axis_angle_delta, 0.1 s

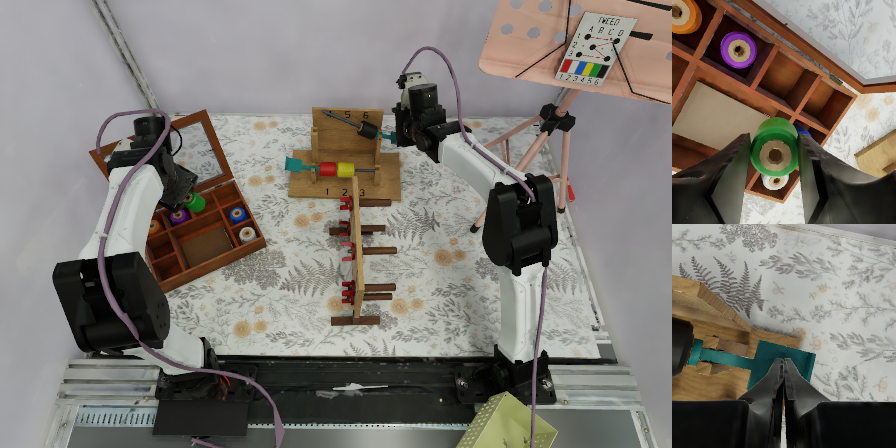R 580 -117 132, 79 18 -58, 23 -97 0, 0. L 365 382 160, 43 31 -85, 85 -45 26, 37. Camera -125 44 896, 50 0 -87, 1 -100 1

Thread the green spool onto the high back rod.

right position: -0.7 -0.1 -0.9; rotation: -0.24 0.97 0.02 2.1
left position: 8.2 -5.1 4.7; rotation: -0.56 -0.61 -0.57 19.7; gripper: 2.1
